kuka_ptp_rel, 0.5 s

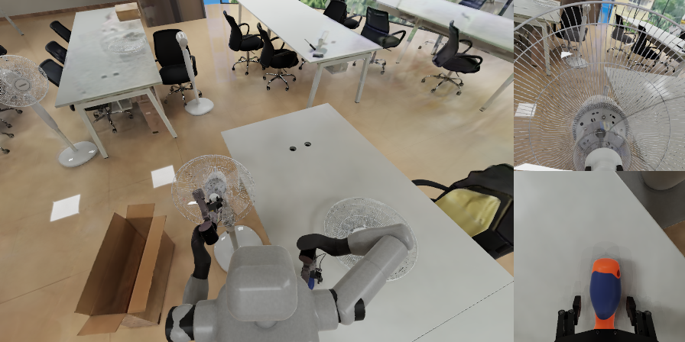R joints 93 56 -135 -128 -14 11 67, 180 -245 21, -17 -16 -97, 45 87 -22, 58. L joints -9 12 11 -115 -49 44 44, 551 196 210, 91 2 -41, 13 -96 25, 32. Camera -107 5 1189, 65 -3 -76, -9 -100 -3

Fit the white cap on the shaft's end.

R: PTP_REL {A1 0.21, A2 0.04, A3 0.10, A4 -0.04, A5 -0.06, A6 -0.03, A7 0.11}
R: GRIP(57.6)
L: PTP_REL {A1 -1.23, A2 0.27, A3 0.39, A4 2.56, A5 0.67, A6 -1.24, A7 -1.39}
L: GRIP(21.7)
